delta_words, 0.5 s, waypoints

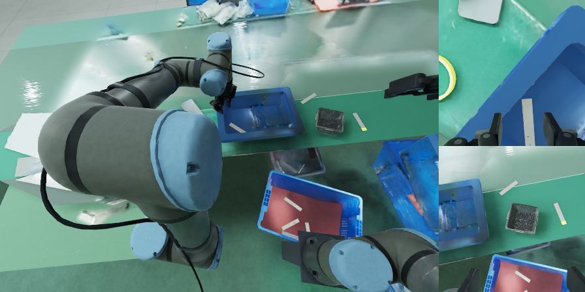R 420 360 303, 5 88 48, 99 1 -10, 88. L -21 661 528, 0 100 -1, 69 0 72, 45. Camera 797, -6 89 45, 100 7 0

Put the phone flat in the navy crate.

L left 143 down 20 away 78 cw 11 open 41
